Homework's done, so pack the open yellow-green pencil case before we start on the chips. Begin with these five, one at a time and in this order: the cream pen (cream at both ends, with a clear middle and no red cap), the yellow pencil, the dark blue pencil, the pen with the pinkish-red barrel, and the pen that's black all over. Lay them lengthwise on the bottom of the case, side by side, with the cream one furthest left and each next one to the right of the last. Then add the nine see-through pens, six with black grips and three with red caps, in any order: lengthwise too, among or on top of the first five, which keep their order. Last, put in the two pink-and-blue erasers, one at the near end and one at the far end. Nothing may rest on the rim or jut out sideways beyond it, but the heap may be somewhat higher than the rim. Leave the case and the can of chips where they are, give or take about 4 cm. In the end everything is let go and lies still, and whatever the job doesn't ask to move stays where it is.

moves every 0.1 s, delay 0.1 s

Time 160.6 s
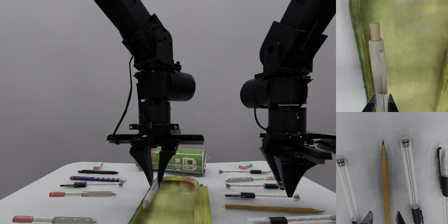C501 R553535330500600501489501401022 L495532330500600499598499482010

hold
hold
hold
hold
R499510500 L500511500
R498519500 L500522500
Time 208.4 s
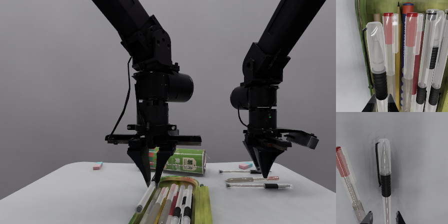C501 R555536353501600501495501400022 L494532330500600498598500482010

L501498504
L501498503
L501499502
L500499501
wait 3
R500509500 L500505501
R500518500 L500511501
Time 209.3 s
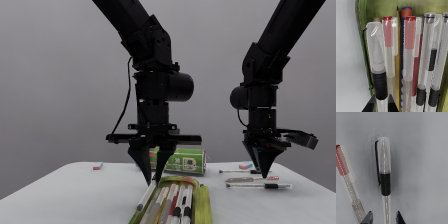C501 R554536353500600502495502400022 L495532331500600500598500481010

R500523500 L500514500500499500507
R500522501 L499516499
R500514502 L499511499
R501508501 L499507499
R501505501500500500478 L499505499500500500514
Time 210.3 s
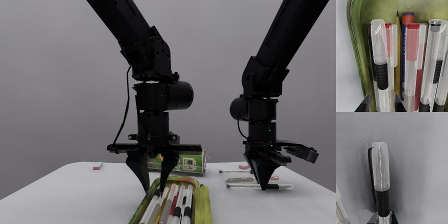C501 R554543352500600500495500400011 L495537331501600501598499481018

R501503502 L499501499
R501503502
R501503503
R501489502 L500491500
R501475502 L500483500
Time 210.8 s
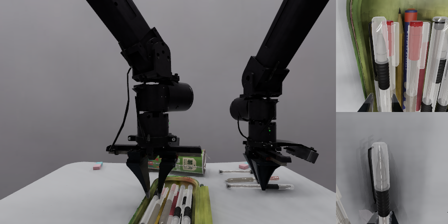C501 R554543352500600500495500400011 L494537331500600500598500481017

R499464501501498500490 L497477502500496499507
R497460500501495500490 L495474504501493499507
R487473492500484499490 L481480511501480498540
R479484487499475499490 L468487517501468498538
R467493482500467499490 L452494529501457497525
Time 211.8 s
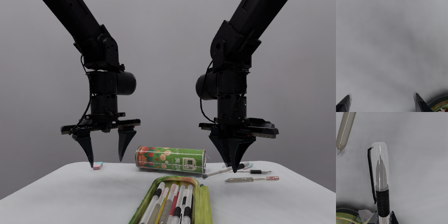C501 R529529340499600500563500423011 L463528357502600505571495570060

R458500481502462499491 L463503560500451496500
R458502481501462499491 L467505563500451496500
R463505482501465499491 L475511559499455496500
R468507484501467499491 L481515552499458496500
R479506491501476499491 L489515535498469497500
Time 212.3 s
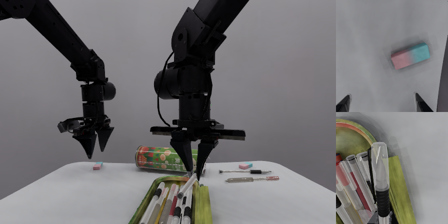C501 R510530330499600500595501468011 L448532388501600509506491599060

R486505495501483499491 L493512521498477497500
R494503500501491499491 L498505508498488498500
R498501502501496499491 L500500501499495499500
R500501502 L501498499
R501500502 L501498500
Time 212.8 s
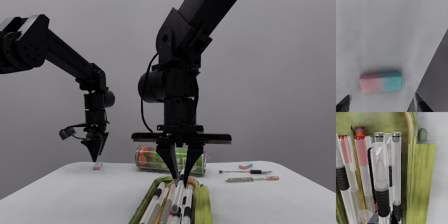C501 R506531328499600500598501482011 L446536393501600507487493599060

L501497500
L501498500
L501498500
L501498500
hold
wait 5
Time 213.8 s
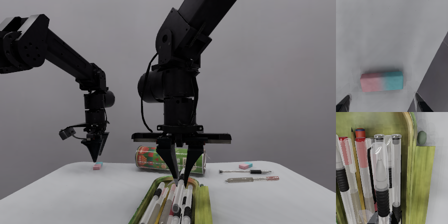C501 R506531329500600500598500483011 L446536393501600507486493599060

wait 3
R500506500
R500511500
R499514500501500501506
R500513500
R499508501
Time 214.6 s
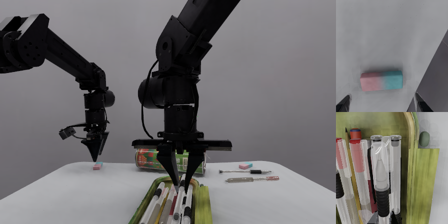C501 R506535329500600500598500483011 L446536393501600507486493599060

R499505501
R499502501500500500514
hold
hold
R500500500500500500494
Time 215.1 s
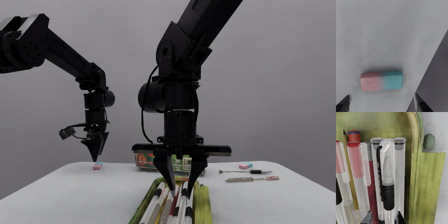C501 R506537329500600501598500483024 L446536393501600507486493599060

R500500500500500500493
R500500500500500500495
hold
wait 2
R500493500
R500486500
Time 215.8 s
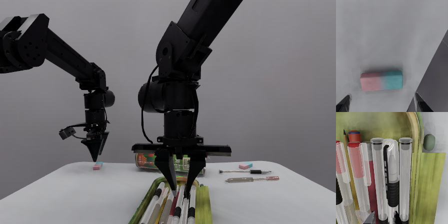C501 R506536329500600500598500483017 L446536393501600507486493599060

R503481501500503501507
R506477502501506501507
R520483508500517501505
R532490513500526501500
R548495521500535501500
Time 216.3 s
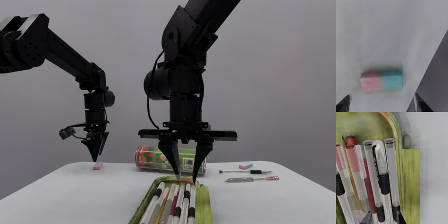C501 R513530331500600500594500467024 L446536393501600507486493599060

R556497527500539501500
R555497533501540502500
R552498535501540502500
R547500538501540502500
R543504541500540502500
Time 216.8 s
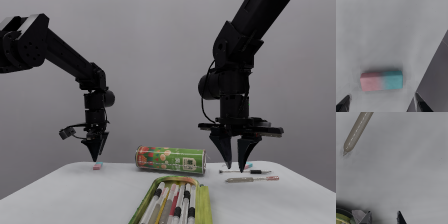C501 R539529348501600502557501418024 L446536393501600507486493599060

R537512537499537502500
R530515533499534502500
R518514523499525501500
R510511515499518501500
R503505506499510501500
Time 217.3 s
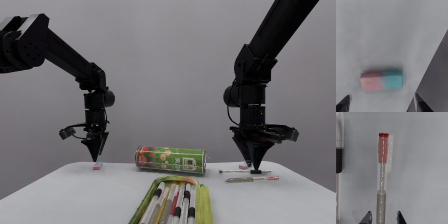C501 R553535362501600501514501401024 L446536393501600507486493599060

R500502502500505501500
hold
R498500500
R498500500
R498500500
hold
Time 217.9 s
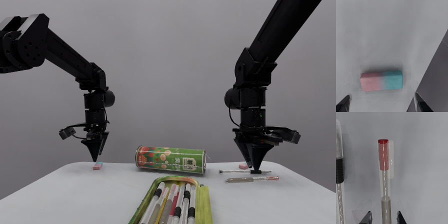C501 R554536362501600501510501401024 L446536393501600507486493599060

hold
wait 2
R499509500
R499518500
R499523500
R500522500
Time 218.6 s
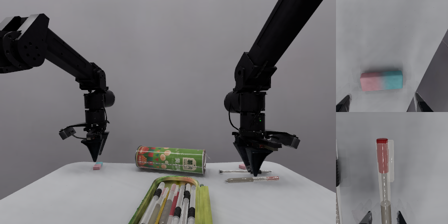C501 R553541362500600501510501400024 L446536393501600507486493599060

R500514501
R500508501
R500505501500500500482
R500505501500500500482
R500505502501500500490
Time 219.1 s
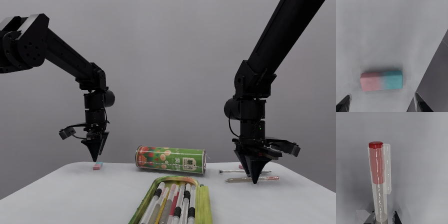C501 R553543362500600500510500400011 L446536393501600507486493599060

R500505503
R500491503
R500477503
R498465500501497500491
R496458497501494500491
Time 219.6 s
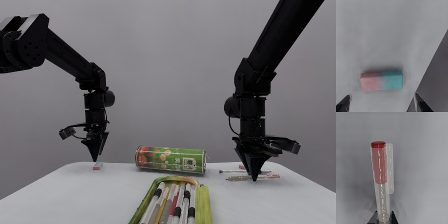C501 R553538362500600501510501401010 L446536393501600507486493599060

R486470485500483500491
R478483474499474500491
R463493463499465499491
R453496459500461499491
R444497461502459500491
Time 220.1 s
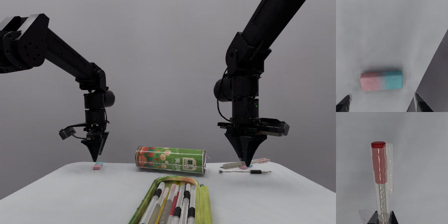C501 R539530349500600499549499413010 L446536393501600507486493599060

R441497464502459500491
R437498469502460500491
R434500470502460499491
R438503476502463499491
R445507479500466498491
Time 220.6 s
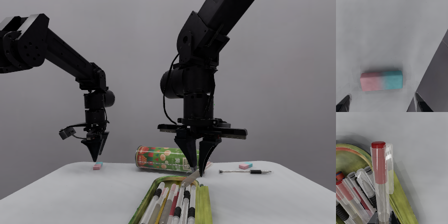C501 R508530333498600501591502459010 L446536393501600507486493599060

R463506488500475498491
R476505493501482498491
R491502498501491498491
R498501501501496499491
R502500502
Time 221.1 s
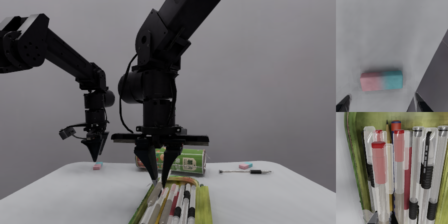C501 R496532329499600500598501482010 L446536393501600507486493599060

R502500502
R502500502
R501500502
hold
hold
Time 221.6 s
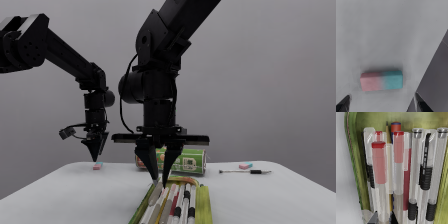C501 R497532329499600500599501483010 L446536393501600507486493599060

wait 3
R500505500
R501510500
R500513501500500500507
R500513501
R499508501
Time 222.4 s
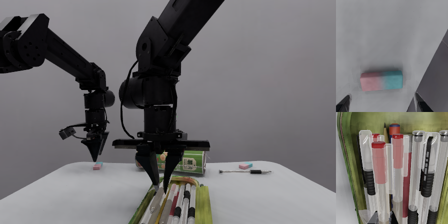C501 R497536329500600500599500483011 L446536393501600507486493599060

R499504500
R500502500500500500514
hold
hold
R500501500500500500494
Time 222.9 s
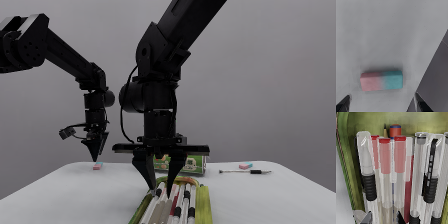C501 R497537330500600500599500483023 L446536393501600507486493599060

R500501500500500500493
R500501500500500500495
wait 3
R500493500
R500485500
R503479501500503500506
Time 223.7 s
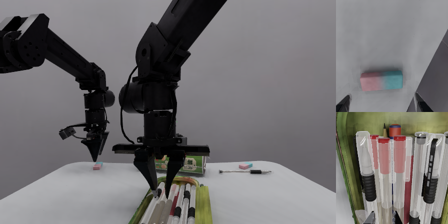C501 R497536329501600499599499483017 L446536393501600507486493599060

R506476502501506501506
R523481508501516501500
R539488512500525501500
R555493521500532501500
R563495528501536501500
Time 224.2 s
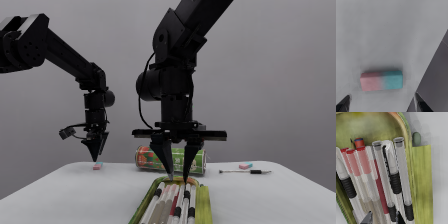C501 R511530333501600500591499458022 L446536393501600507486493599060

R562496533501537502500
R559496537501538502500
R553496541501537502500
R549496544501537502500
R545501547500537502500
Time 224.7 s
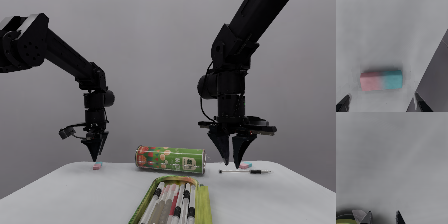C501 R540529353500600502552502414022 L446536393501600507486493599060

R542506548498537502500
R533510546498535502500
R526514541498532501500
R515513528498524501500
R509510517499517501500
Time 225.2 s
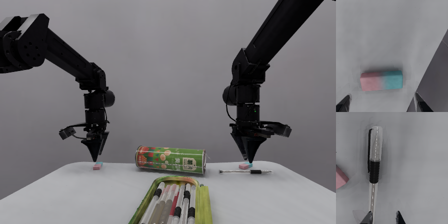C501 R556535374501600502504502400022 L446536393501600507486493599060

R503503507499509501500
R499500503500504501500
R498498500
R498498499
R498498499
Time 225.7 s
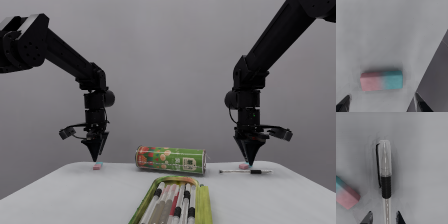C501 R557536376501600501496501400022 L446536393501600507486493599060

R498499499
R498498500
R499498500
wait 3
R500508501
R499518501
R499524501
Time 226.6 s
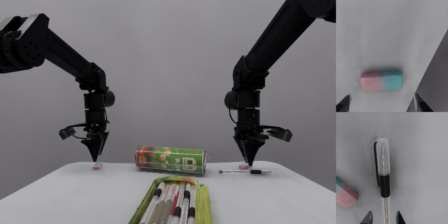C501 R557537376500600502496502400022 L446536393501600507486493599060

R499526500
R500517501
R500510501
R500507501500500500478
R500506501500500500478
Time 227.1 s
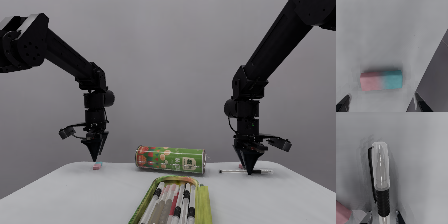C501 R557543376500600501496501400012 L446536393501600507486493599060

R501506501500500500489
R501506500500500500491
R501492500500500500491
R501478501500500500491
R499467497500497500491
R498459493500495500491
R491467480500484500491
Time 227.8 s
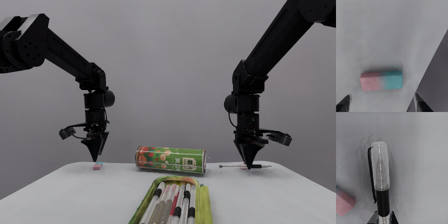C501 R556535375500600501498501400011 L446536393501600507486493599060

R485479468500475500491
R473490455500467499491
R465494450501464500491
R458494451502462500491
R456494455503462500491
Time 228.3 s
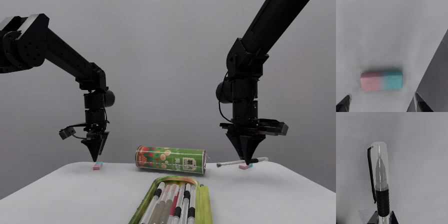C501 R543530354500600499544499410011 L446536393501600507486493599060

R452495459503462500491
R449496462502462499491
R445498466502462499490
R442499469502463499490
R446501475501466499490
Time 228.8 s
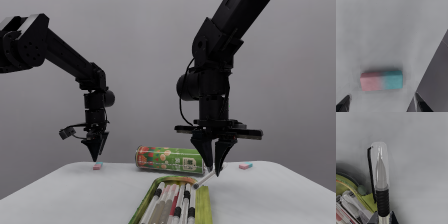C501 R517530336499600501587501450011 L446536393501600507486493599060

R451505481501468499490
R468505488500477499490
R479504493500483498490
R491501497500491498490
R499500499500496499490
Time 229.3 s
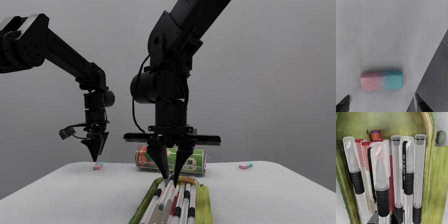C501 R501532330499600500598501482011 L446536393501600507486493599060

R502498499
R502498500
R502498500
R502498500
R502498500
R502499500
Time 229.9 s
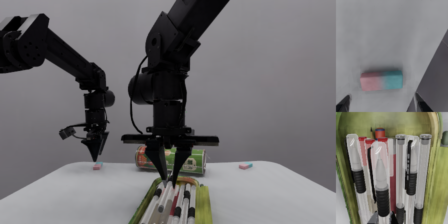C501 R501532330499600500599501483011 L446536393501600507486493599060

hold
hold
R500498501
hold
hold
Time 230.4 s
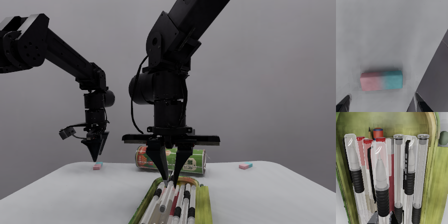C501 R501532330500600500599500483011 L446536393501600507486493599060

hold
R499504500 L500509501
R499509500 L501518501499500500500
R499512501501500500507 L501523501
R499514501 L500526500
R500512500 L500519499
R499508499 L500512500
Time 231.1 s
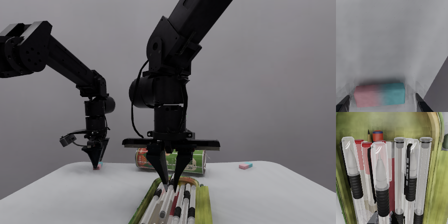C501 R501535330499600501599501483011 L446543393501600506486494599060

R499505500500500500514 L501507500499500500477
R499505500 L501506500499500500477
R500505499 L500506499499500500487
R500505499499500499494 L500507498499500500492
R500503499499500499493 L500506498499500500491
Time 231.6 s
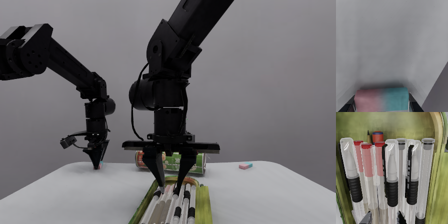C501 R501536330499600501599501483022 L446543394501600507486493599047

R500501499500500500495 L500506498499500500491
L500505498
L500505498
R498499501 L500505498
R498491501 L500493498
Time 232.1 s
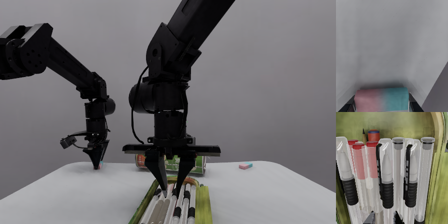C501 R502537330500600501599500483018 L446543394501600507486493599047

R499483501 L500480498
R503478501500499500507 L501470494498503500490
R506478501500498500507 L501466491499505500490
R519485505500494499540 L506474472499515500490
R530491510500490499537 L510480458500524500490
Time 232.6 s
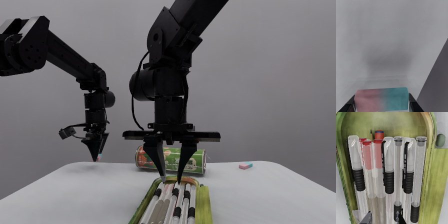C501 R503529330499600502599501486036 L446534388501600502493498600047

R544496517501486498524 L518488444502533500490
R552499524501484498506 L523493436503537500490
R552499529502483499500 L527495433503538500490
R550499532502482499500 L529495436504538499490
R546499534502481499500 L531496439503538499490
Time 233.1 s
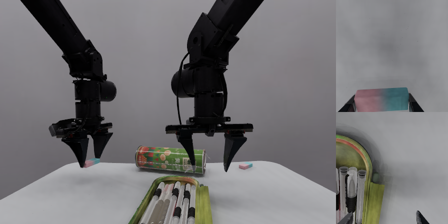C501 R526528341501600502600499507060 L456530355502600501545498589047

R544499536502481499500 L533497441502537500490
R541500540502481499500 L536497445502537500490
R540503540501482499500 L537497446501537501490
R537503542500482499500 L539498451501537501490
R535502544500482499500 L540498453501537501490
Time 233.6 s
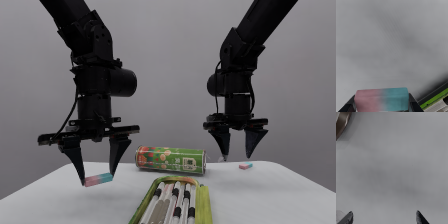C501 R546528361501600507595497531060 L473529326503600499587498549047

R531505547499481499500 L543500457501537501490
R529508548499481499500 L545501460501536501490
R524514543499483500500 L542504467501533501490
R519518537498484500500 L537506473500531502490
R512517526498488500500 L526506484500523502490
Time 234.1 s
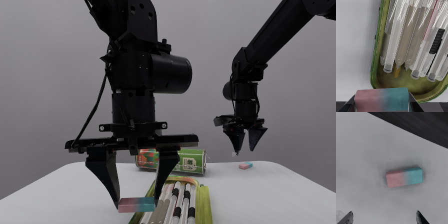C501 R559532385501600509584494554060 L494531307502600498600498496047

R507514515498491500500 L517505490501516502490
R502507505498495501500 L506503497501508501490
R500503500 L501501500501504501490
R499502498
R499502499
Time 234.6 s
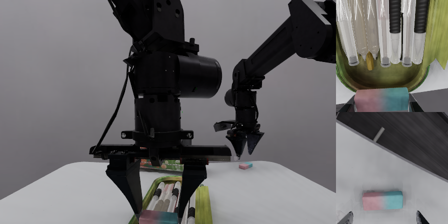C501 R561535389501600508580495560060 L498532305501600498598499482047

R500502498
R500502498
R500502499
hold
hold
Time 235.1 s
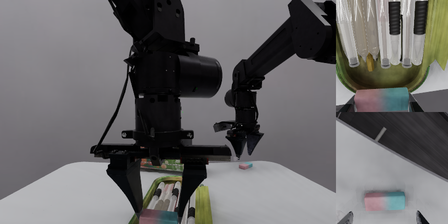C501 R561535389500600507580496560060 L498532305501600498598499482047

hold
hold
R500509499499500500500 L500510500
R501518499497501500500 L500520500
R501523500 L500524501500500500507
R501522499 L500522501
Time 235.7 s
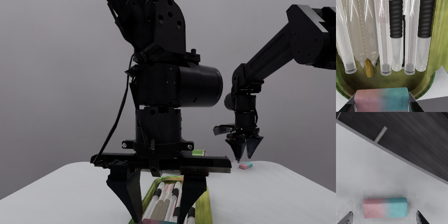C501 R560541388500600504579498561060 L498537305499600498598500481047

R500512501 L502513502
R500506503 L501507501
R501505503501500500478 L501503501500500499514
R502505503501500499478 L501503501
R502504502501500499486 L500502500
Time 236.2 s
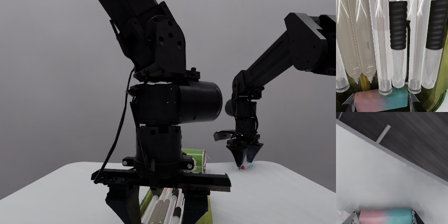C501 R560543388498600504580499560047 L498541305500600498598500481059

R502504501500500498491 L500501499500500500494
R502505501500500498492 L500501499500500500493
R503505501500501498492 L500501499500500500495
R502504501
R502504501
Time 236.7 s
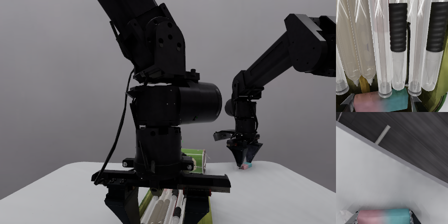C501 R560543388498600503580499560047 L498541305500600498598500481053

R502504501
R503486501 L500483500
R503468501 L500466500
R500449496500502499490 L498450500500500500505
R497439493500503500490 L497444500500500500505
R491449480498509501490 L484455499500500501515
R484460470498514501490 L476466499500500501513
